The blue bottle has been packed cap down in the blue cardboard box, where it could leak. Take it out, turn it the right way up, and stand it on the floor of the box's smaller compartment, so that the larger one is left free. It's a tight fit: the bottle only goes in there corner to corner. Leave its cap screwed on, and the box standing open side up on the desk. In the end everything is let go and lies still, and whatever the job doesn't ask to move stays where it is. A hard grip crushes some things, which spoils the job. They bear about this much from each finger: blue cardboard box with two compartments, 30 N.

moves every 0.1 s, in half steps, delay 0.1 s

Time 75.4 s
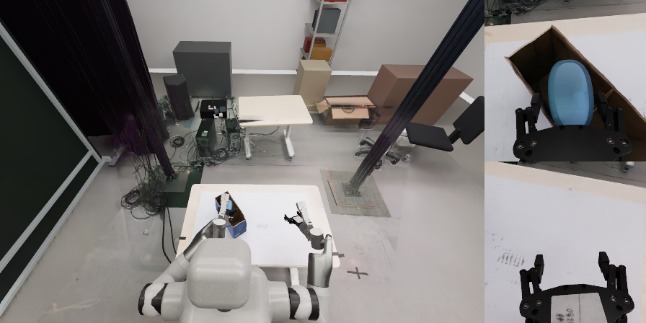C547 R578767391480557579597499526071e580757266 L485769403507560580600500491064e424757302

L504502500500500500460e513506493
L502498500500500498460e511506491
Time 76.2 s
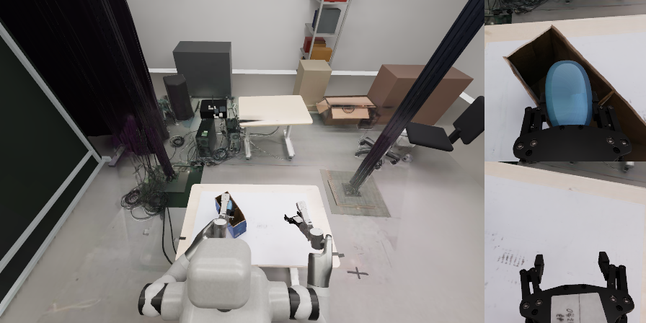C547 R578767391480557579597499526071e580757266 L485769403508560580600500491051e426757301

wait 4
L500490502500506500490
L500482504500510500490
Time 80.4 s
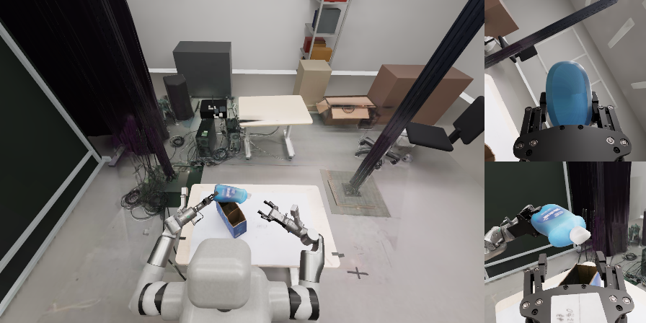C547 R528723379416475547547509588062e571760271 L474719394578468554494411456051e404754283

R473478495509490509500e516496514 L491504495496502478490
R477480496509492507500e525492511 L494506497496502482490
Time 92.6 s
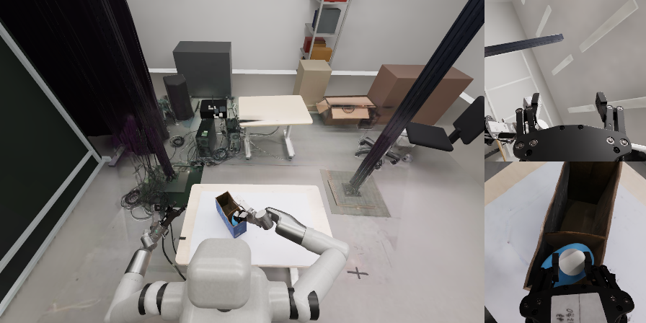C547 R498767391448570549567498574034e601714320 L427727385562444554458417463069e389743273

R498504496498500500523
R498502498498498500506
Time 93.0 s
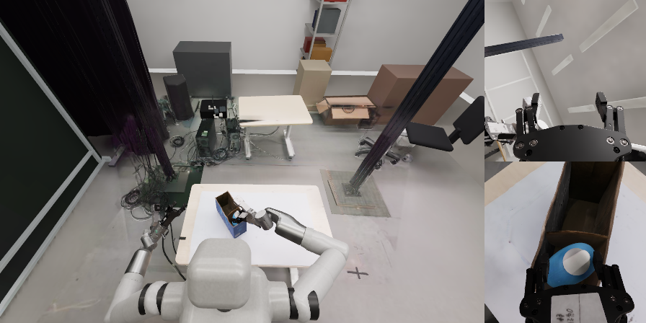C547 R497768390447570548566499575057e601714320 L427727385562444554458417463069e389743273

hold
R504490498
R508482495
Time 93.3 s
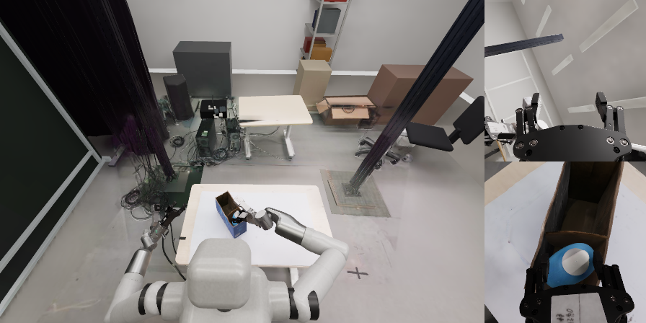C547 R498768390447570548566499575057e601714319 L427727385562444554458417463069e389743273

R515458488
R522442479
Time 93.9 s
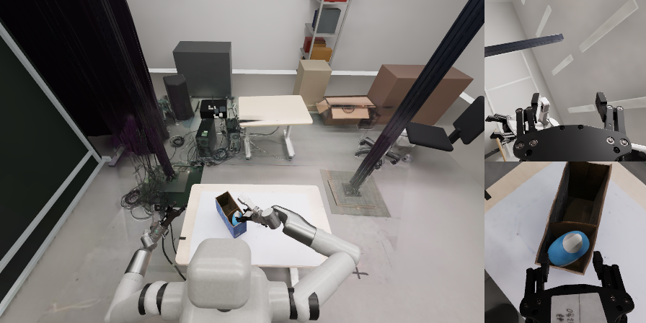C547 R505751383447570548566499575057e608707313 L427727385562444554458417463069e389743273

R511478491e509500487
R502492496
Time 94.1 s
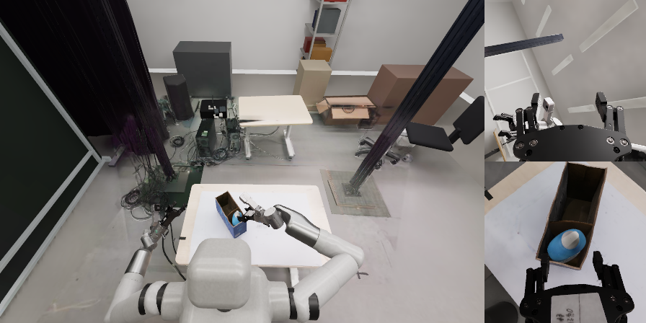C547 R506749383447570548566499575057e609707312 L427727385562444554458417463069e389743273

hold
hold
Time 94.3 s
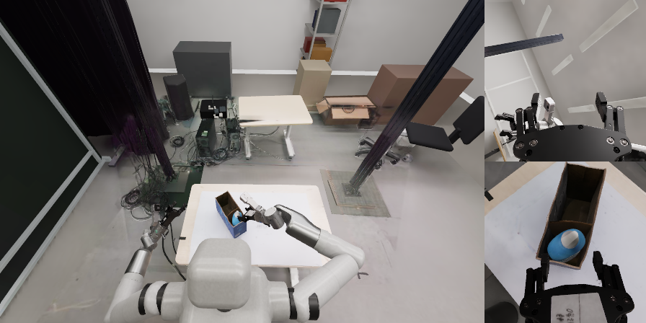C547 R506749383447570548567499575057e609707312 L427727385562444554458417463069e389743273

hold
hold
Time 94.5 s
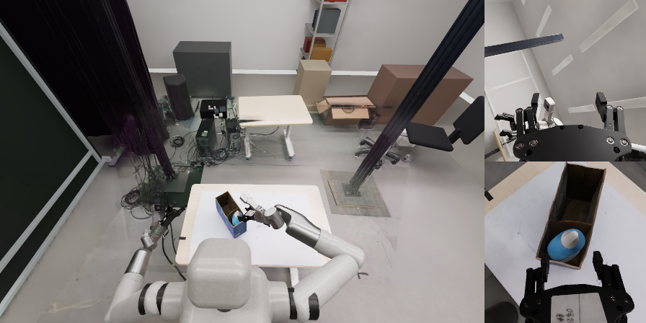C547 R506749383447570548567499575057e609707312 L427727385562444554458417463069e389743273

hold
hold
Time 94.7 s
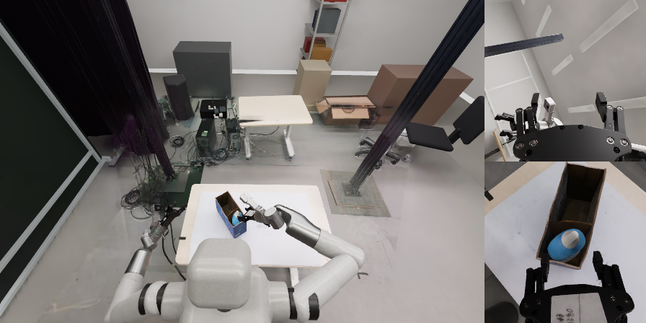C547 R506749383447570548566499575057e609707312 L427727385562444554458417463069e389743273

hold
hold
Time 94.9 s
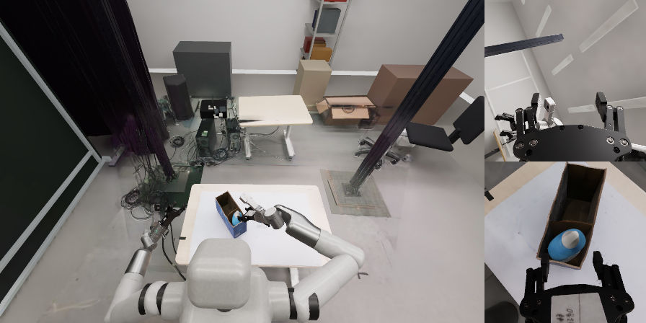C547 R506749382447570548566499575057e609707312 L427727385562444554458417463069e389743273

hold
hold
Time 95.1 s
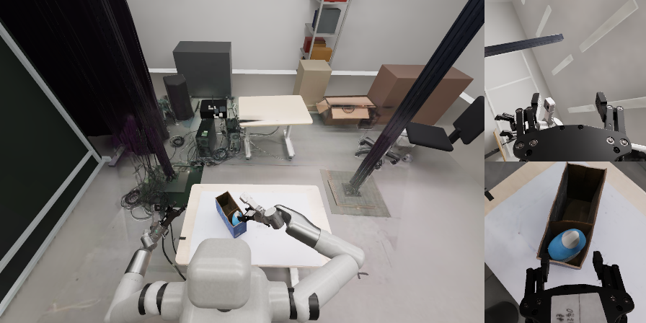C547 R506749382447570548566499575057e609707312 L427727385562444554458417463069e389743273

hold
hold
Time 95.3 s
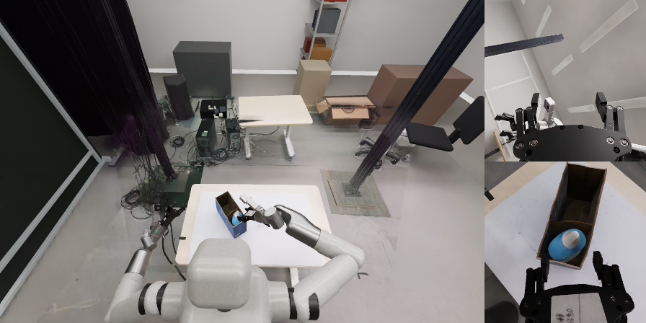C547 R506749382447570548566499575057e609707312 L427727385562444554458417463069e389743273

done
